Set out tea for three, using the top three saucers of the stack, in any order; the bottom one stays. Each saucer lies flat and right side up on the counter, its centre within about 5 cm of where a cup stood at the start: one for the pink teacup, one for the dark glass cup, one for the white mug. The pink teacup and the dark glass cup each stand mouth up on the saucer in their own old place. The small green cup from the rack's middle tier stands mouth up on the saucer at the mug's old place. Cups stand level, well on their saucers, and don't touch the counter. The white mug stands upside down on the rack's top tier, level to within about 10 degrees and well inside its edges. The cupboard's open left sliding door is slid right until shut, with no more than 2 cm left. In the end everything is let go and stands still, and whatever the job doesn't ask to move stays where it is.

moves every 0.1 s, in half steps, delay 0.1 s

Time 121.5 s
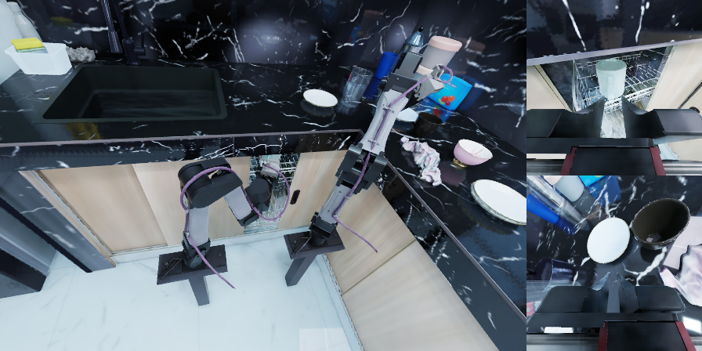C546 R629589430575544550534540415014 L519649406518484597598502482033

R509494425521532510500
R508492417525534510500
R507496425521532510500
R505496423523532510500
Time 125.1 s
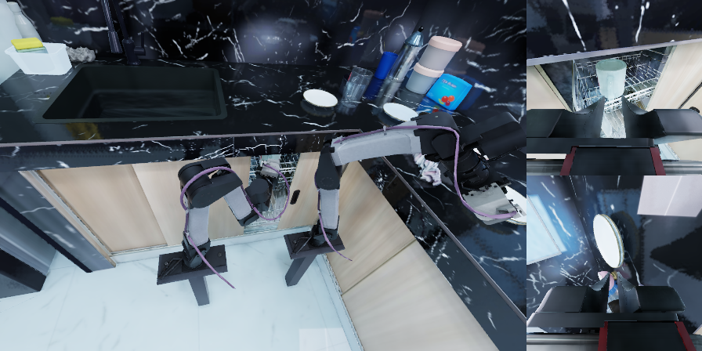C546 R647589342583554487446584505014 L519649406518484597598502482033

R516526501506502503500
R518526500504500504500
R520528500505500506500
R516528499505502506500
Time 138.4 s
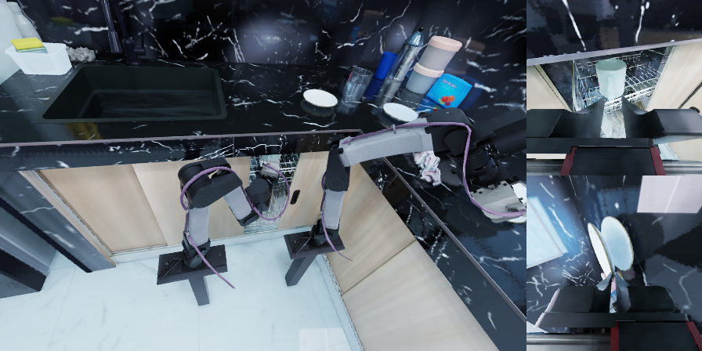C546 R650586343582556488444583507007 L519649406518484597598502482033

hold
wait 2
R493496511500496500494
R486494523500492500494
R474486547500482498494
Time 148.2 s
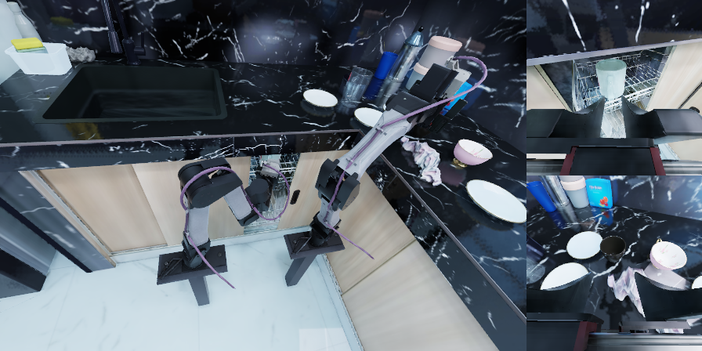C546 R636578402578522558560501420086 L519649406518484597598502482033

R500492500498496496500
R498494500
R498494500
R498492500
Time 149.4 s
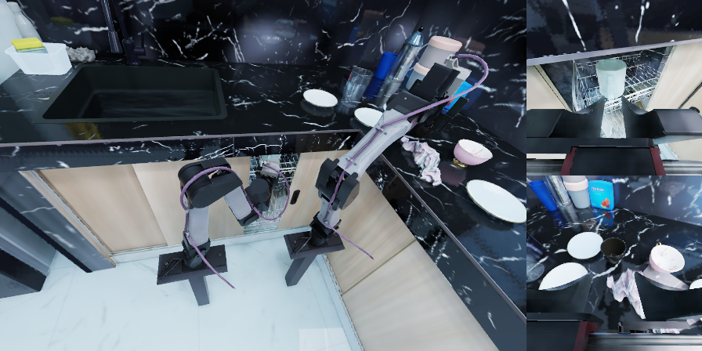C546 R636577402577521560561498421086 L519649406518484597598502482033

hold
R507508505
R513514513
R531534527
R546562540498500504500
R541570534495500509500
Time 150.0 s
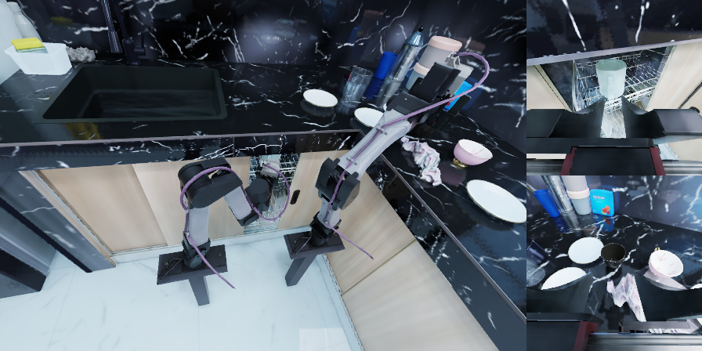C546 R638576404578516560561498421086 L519649406518484597598502482033

R546574538495500509500
R550568544
R540560536497500506500
R542564538495500509500
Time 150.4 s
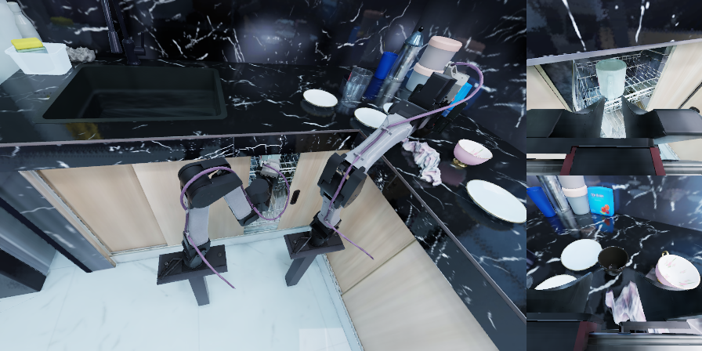C546 R646583410578516560561498421086 L519649406518484597598502482033

R546554540497500506500
R548550542497500506500
R548556542495500509500
R537548533495500509500
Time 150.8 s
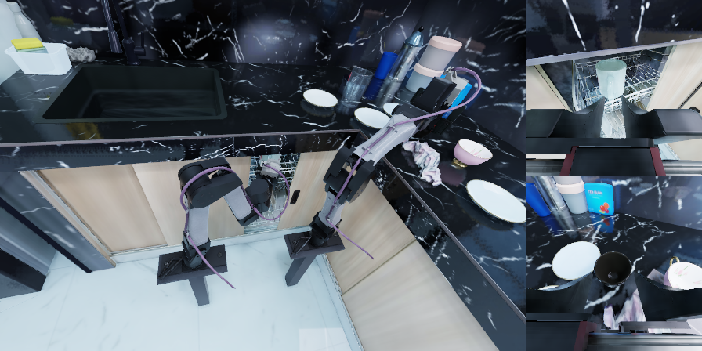C546 R653587416578516560561498421086 L519649406518484597598502482033

R526534524497500506500
R513518513
R505508508
R501502506
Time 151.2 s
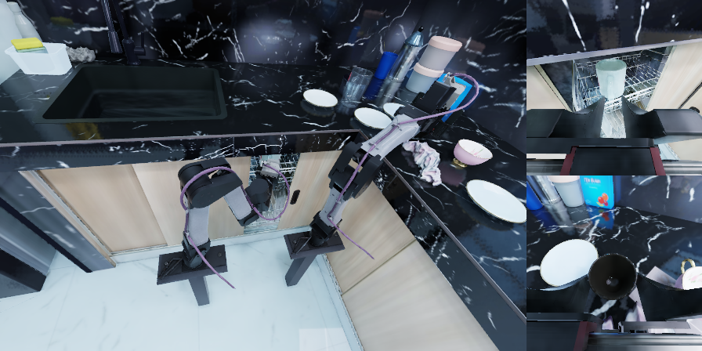C546 R657592419577520560561498421086 L519649406518484597598502482033

R501502506
R501502506502500500494
R501502506502500500494
R500506504500500502488
R500508502500500502488
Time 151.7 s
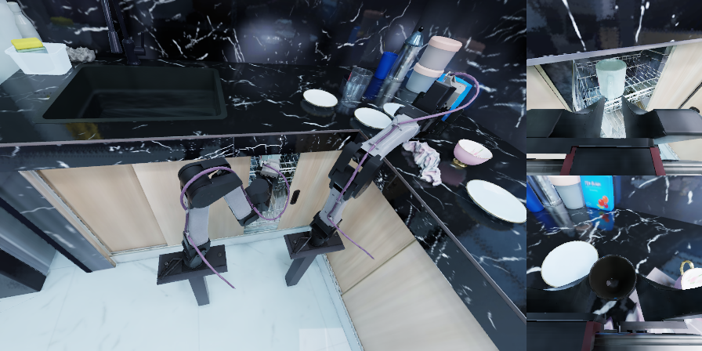C546 R658591420578519560561498421079 L519649406518484597598502482033

R502508502500500502488
R502508502498500502494
R500508502498500502494
R498498500498500502494
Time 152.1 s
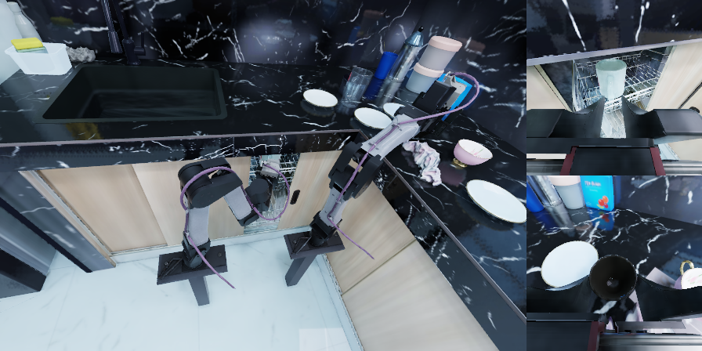C546 R658591420578519560561498421077 L519649406518484597598502482033

R498486498498500502504
R493462495
R487438491
R487430489
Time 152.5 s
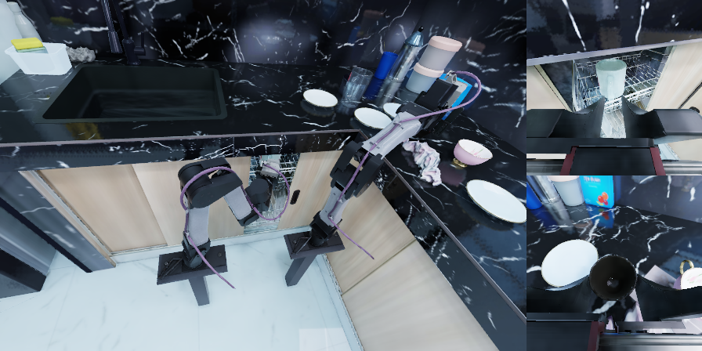C546 R657591419577524559562498421077 L519649406518484597598502482033

R487422489507500491500
R487438489507500491500
R491456493507500491500
R493470495505500493500
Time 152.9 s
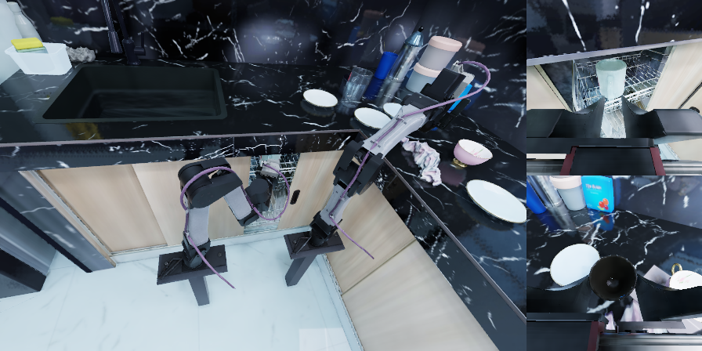C546 R656585419577523560562498421077 L519649406518484597598502482033

R493474495504500496500
R493474495504500496500
R493474495504500496500
R491476495504500496500
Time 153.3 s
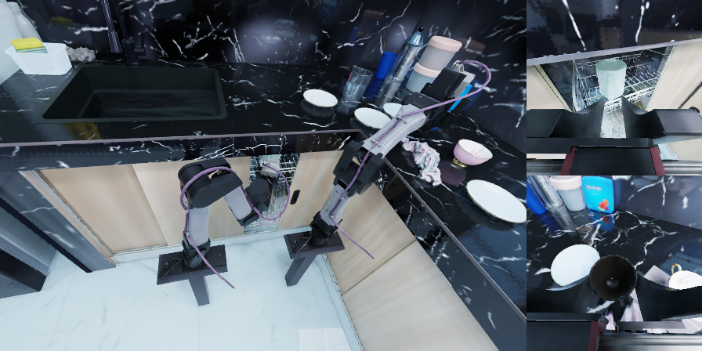C546 R656584419577522560562498421077 L519649406518484597598502482033

R494482497
R496490496
R496492496
R496494498
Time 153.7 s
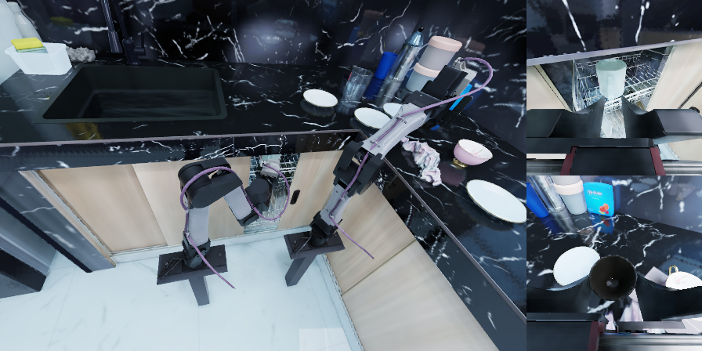C546 R656582418577521560561498421077 L519649406518484597598502482033

R498494498
R498494498
hold
hold
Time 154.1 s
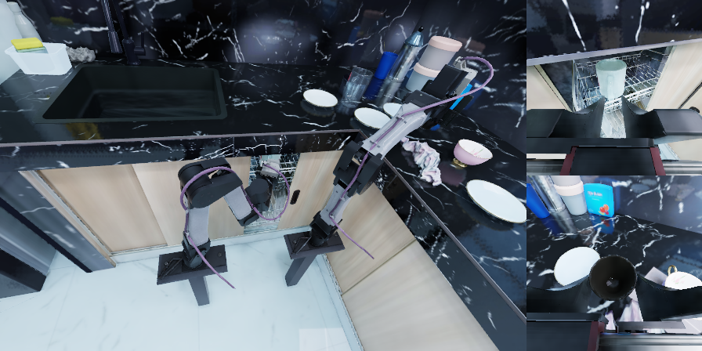C546 R656581418577520560561498421077 L519649406518484597598502482033

hold
R497500514500498500500
R497502528500496500500
R493504557500490500500
R497510579500486500500
R504518582498486502500
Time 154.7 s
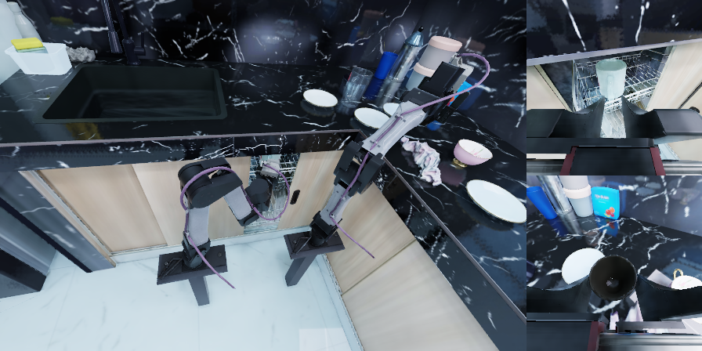C546 R654580421575519563564498423077 L519649406518484597598502482033

R506520586498486502500
R504514588500486500500
R499510593500484500500
R502510566500490500500
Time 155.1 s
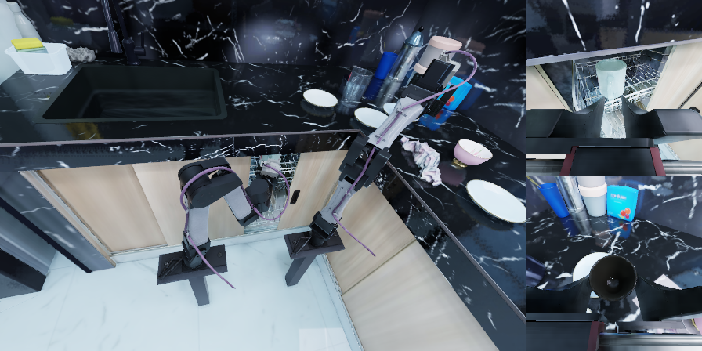C546 R653582437568520570572499430077 L519649406518484597598502482033

R502512560500490500500
R501512558500490500500
R500510562500490500500
R503512550500492500500
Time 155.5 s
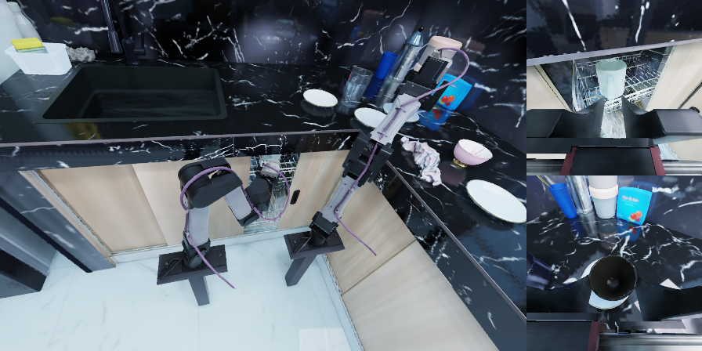C546 R652582446565520574575499434077 L519649406518484597598502482033

R503524536
R505530528
R502536524498496502500
R500552518492496505500
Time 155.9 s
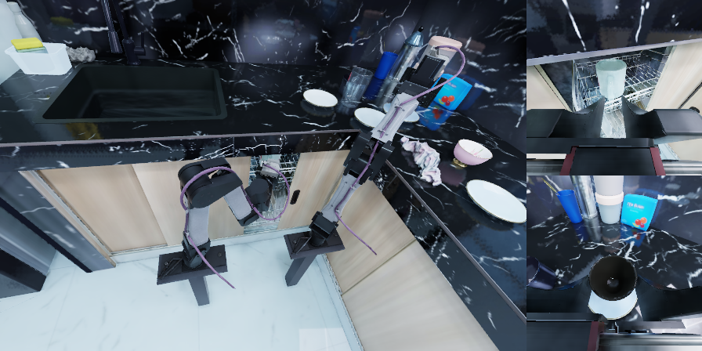C546 R652582451563517576577499436077 L519649406518484597598502482033

R501548512494498505500
R499542508
R494536505
R490522499
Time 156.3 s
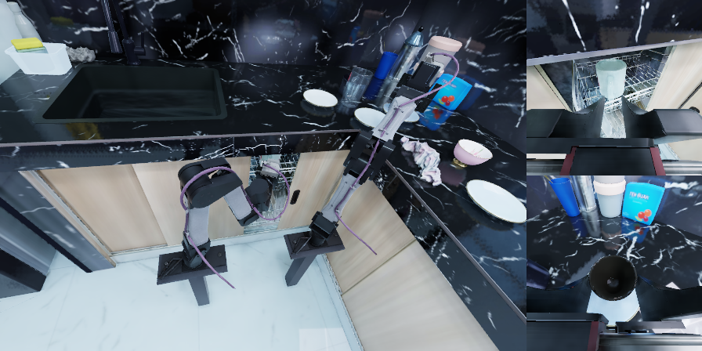C546 R654588453563520575577499436077 L519649406518484597598502482033

R488516497
R490518497
R492518499
R492518499
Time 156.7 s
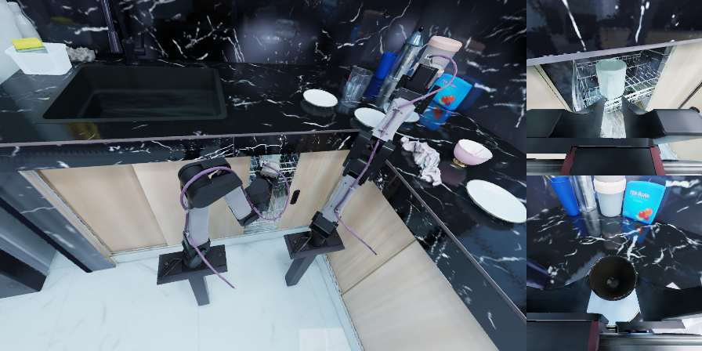C546 R653589452563519576577499436077 L519649406518484597598502482033

R492518501
R494518501
R494518501496498502514
R498516502496498502510
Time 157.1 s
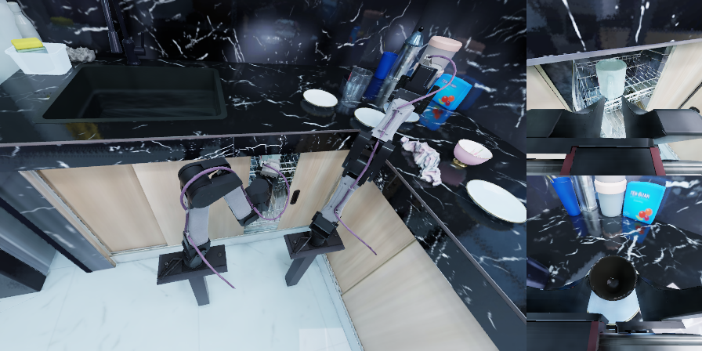C546 R653589452563518576577499437078 L519649406518484597598502482033

R500516504496498502508
R500512504
R500510504
R500508504
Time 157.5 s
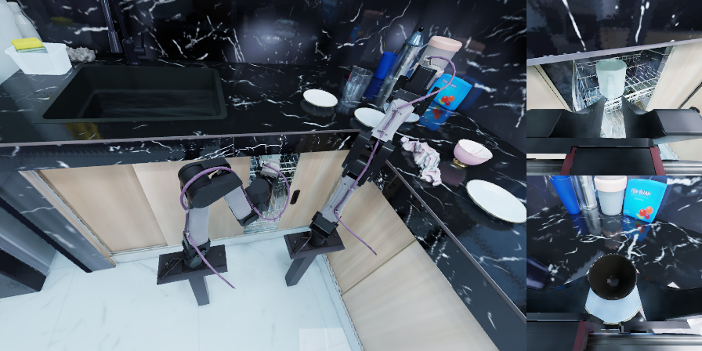C546 R652590452562519576577499437086 L519649406518484597598502482033

R500506502
R500506502
R502506502
R502506502
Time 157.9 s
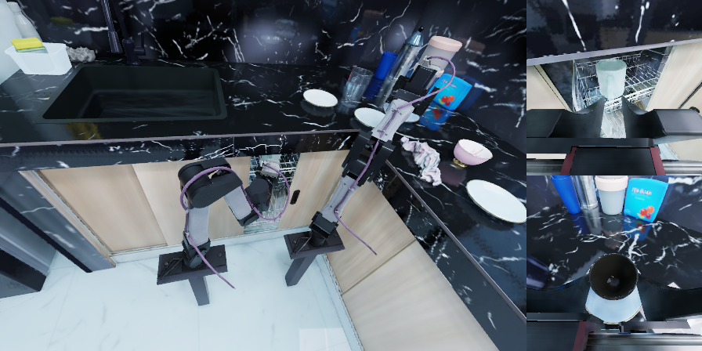C546 R652590452562519576578499437086 L519649406518484597598502482033

R502504502
R502504502
R502504502
R502502502
R502502502
R502504502
R502502502
R502502502
R502502502
R493498491
R484492477
R466484455
R450470434
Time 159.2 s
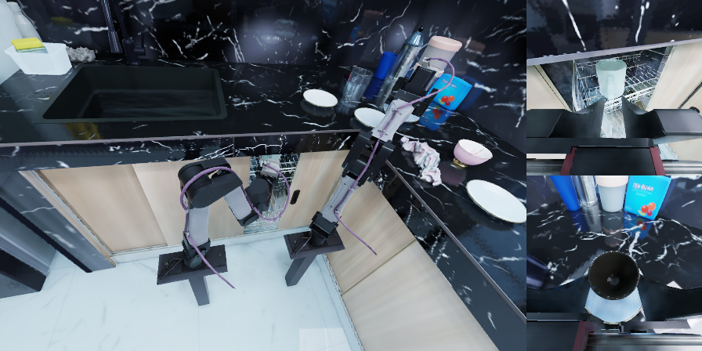C546 R652593452561523576578499437086 L519649406518484597598502482033

R448448433508502495500
R456442420510508495500
R468460411506514499500
R481480427502514502500
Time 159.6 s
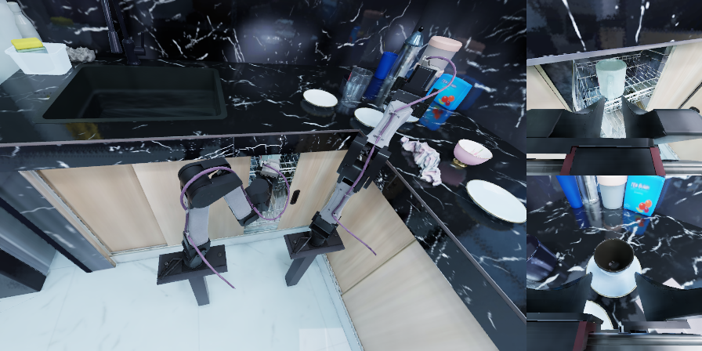C546 R644589442561522576578499437086 L519649406518484597598502482033

R495488424503520506460
R510494409501528510460
R514496394501536512460
R512488388505538510461
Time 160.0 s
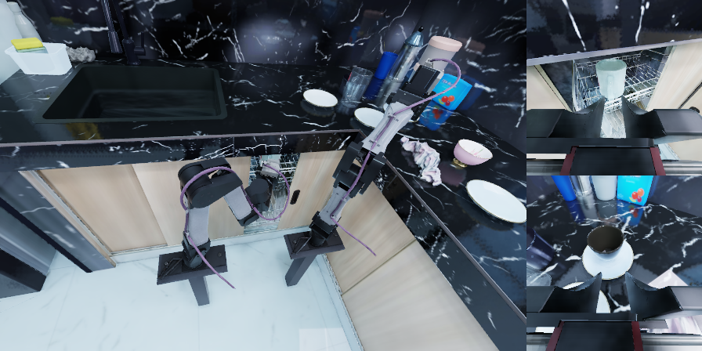C546 R642590432565528571574501432044 L519649406518484597598502482033

R510484387507538507469
R510486387507538507488
R506488415505530506500
R506492417505530508500
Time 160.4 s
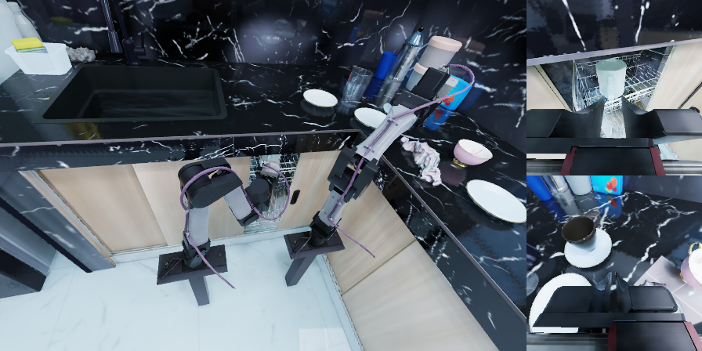C546 R643589417574532559561505421008 L519649406518484597598502482033

R508496411505532508500
R508488395507536507500
R502478417508528501500
R500478418508528501500
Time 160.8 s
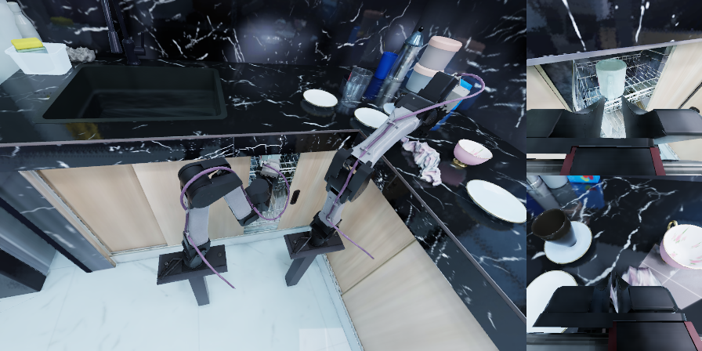C546 R645592405578539548550507414008 L519649406518484597598502482033

R500482412508530503500
R502482397507536505500
R497472424508526499500
R497470424510526499500
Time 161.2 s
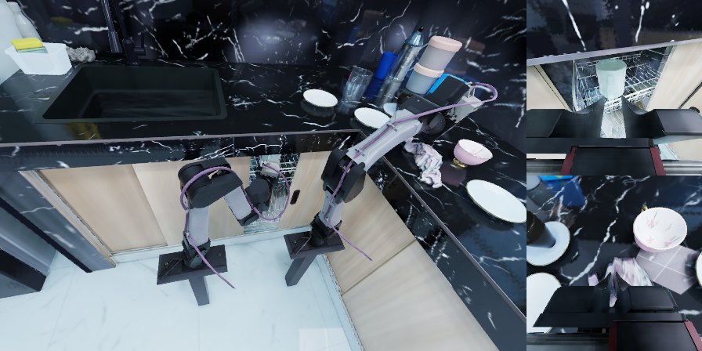C546 R646593393582544537537510407008 L519649406518484597598502482033

R496474414508528501500
R497474400508534503500
R493474428508524499500
R494474430508524497500
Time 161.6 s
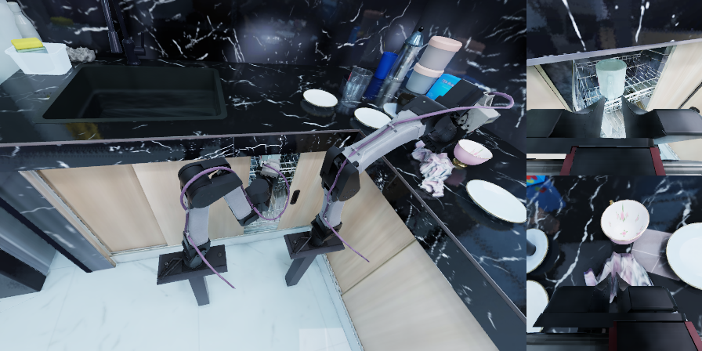C546 R647594380584548525521512403008 L519649406518484597598502482033

R493478424510524501500
R493478406508530501500
R494476436508522499500
R496480440508520499500
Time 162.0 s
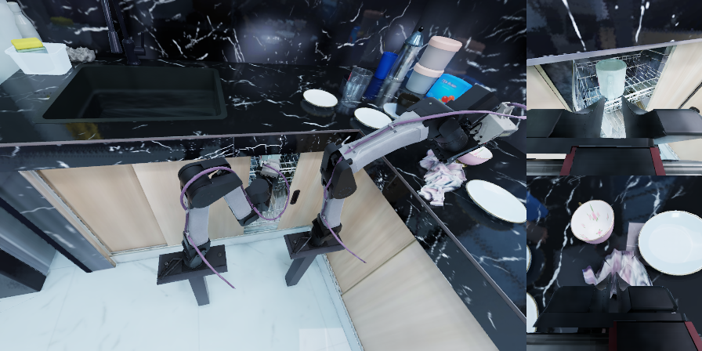C546 R647594368585551514507515401008 L519649406518484597598502482033

R499486430508522501500
R502490417508528503500
R503504425506526503500
R506514435504522502500
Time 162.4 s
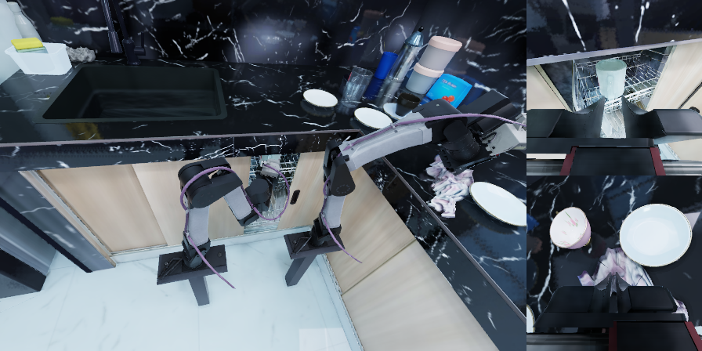C546 R647594357584554505494519402008 L519649406518484597598502482033

R502516456504514502500
R501528472502508502500
R502536480500506504500
R500536482498506504500
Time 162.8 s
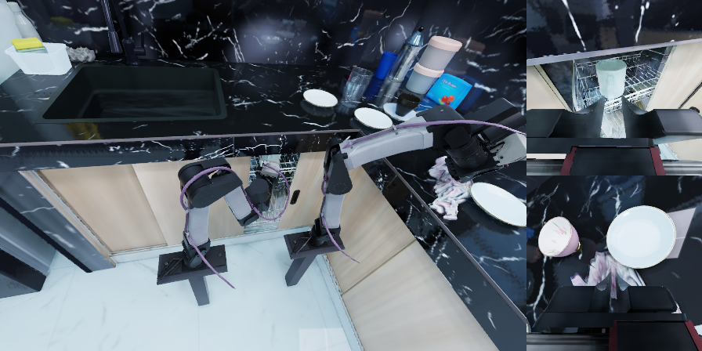C546 R649595352585552502489522403008 L519649406518484597598502482033

R508536477499506508500
R514536475499506510500
R516536474497506510500
R518534472497508510500
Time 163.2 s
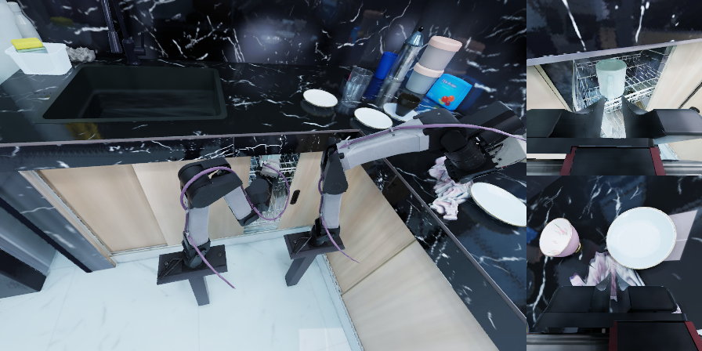C546 R649595351586550503490523403007 L519649406518484597598502482033

R519532472495506511500
R521530470495506511500
R518528472495506511500
R516526474495506509500
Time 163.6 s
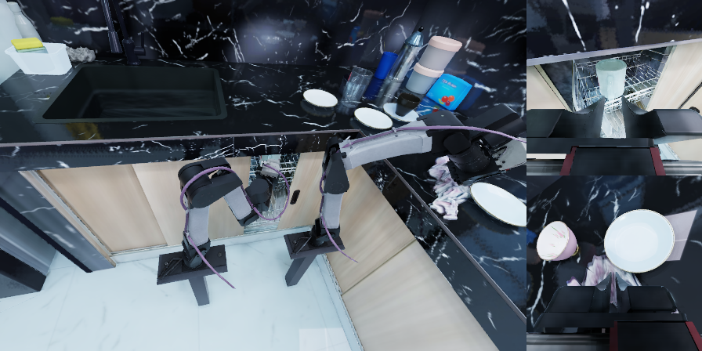C546 R651596350586550503489524403007 L519649406518484597598502482033

R514524475495506509500
R514524475495506509500
R514522475495506509500
R512522475495506509500
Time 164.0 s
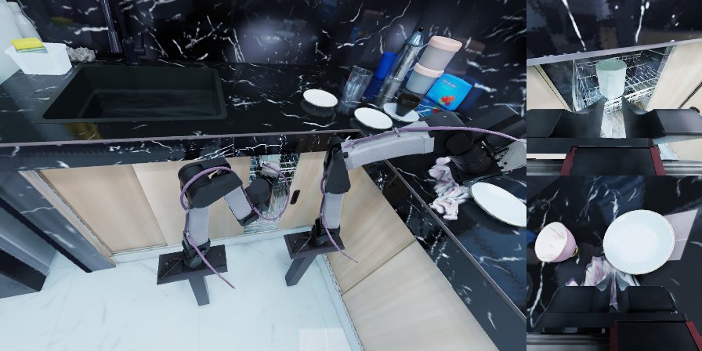C546 R652596350586551503489524403007 L519649406518484597598502482033

R510522477495506509500
R510522477495506509500
R508522477495506507500
R508522479495506507500
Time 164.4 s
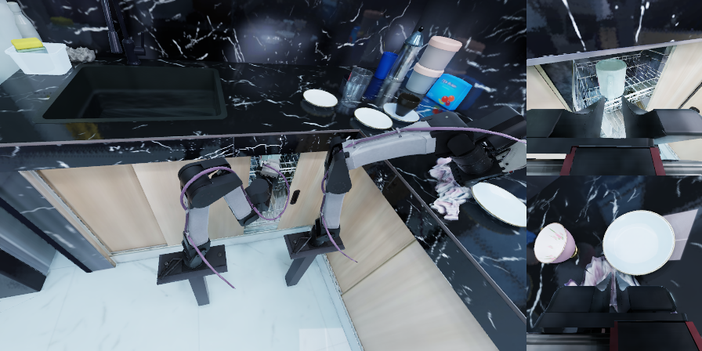C546 R653596349586551503489524403007 L519649406518484597598502482033

R504520482495506507500
R504520482495506507500
R504518484497506506500
R503518484497506506500
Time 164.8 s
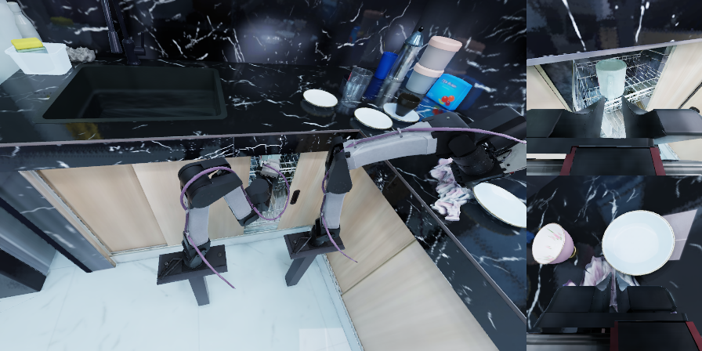C546 R653596349586551503489523403007 L519649406518484597598502482033

R503518486497506506500
R503516486497506506500
R503516486497506506500
R503516488497506506500
R503516488497506506500
R503516486496506504500
R503516488496506504500
R501516488497506506500
R501516488497506506500
R501516488497506506500
R501516488497506506500
R501516488497506506500
R497506490497506506500
R493494493497506506500
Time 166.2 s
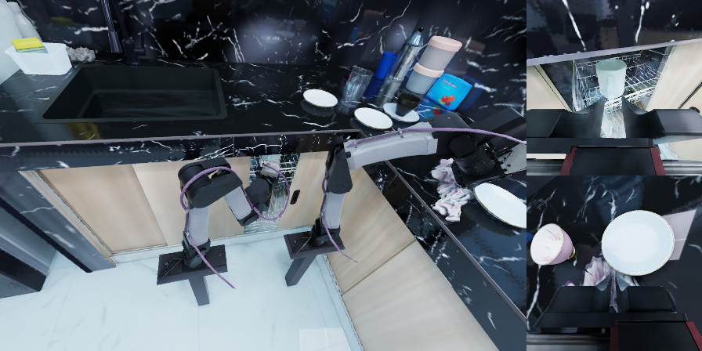C546 R653597348586552502489523403007 L519649406518484597598502482033

R492476501496502502500
R489456511496500498500
R499448530495490490523
R508436545494482478523
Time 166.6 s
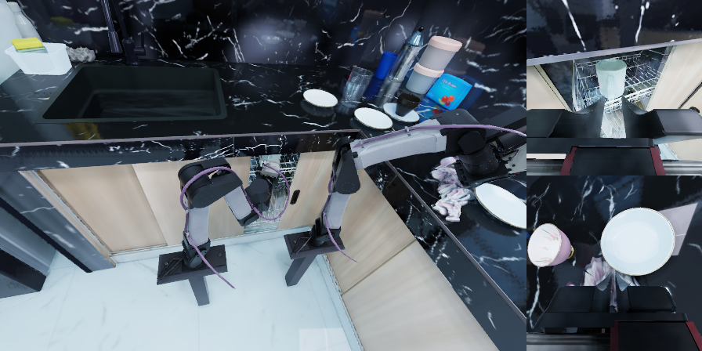C546 R654596348582556502488522403011 L519649406518484597598502482033

R512428561493474472514
R512430567495470470500
R510430569499470470500
R504430564503472472500
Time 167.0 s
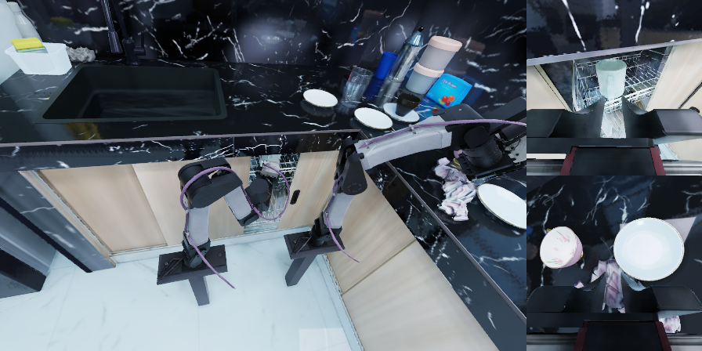C546 R658593354585552506497517402030 L519649406518484597598502482033

R498432560506472473500
R495430559506474473500
R489432555506474475500
R487430551506476475500
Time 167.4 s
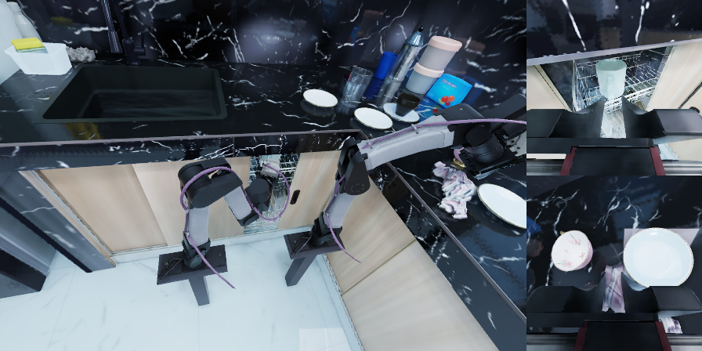C546 R662591358587549512505516401030 L519649406518484597598502482033

R484432548506480475500
R484432548508480475500
R484434546508480477500
R484436546508480477500
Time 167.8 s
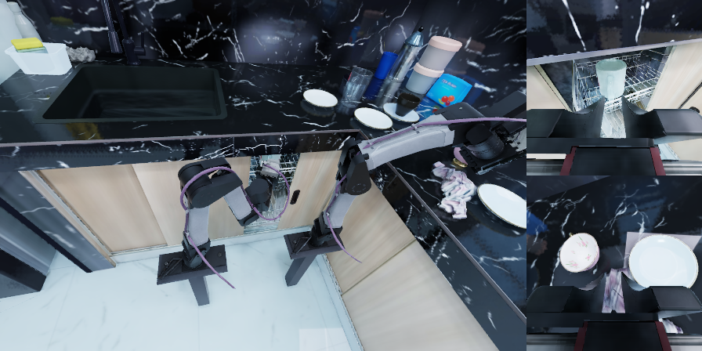C546 R663589361588546516510515402030 L519649406518484597598502482033

R482438544508482479500
R479440538506484479500
R477442534506486481500
R479442532506486481500
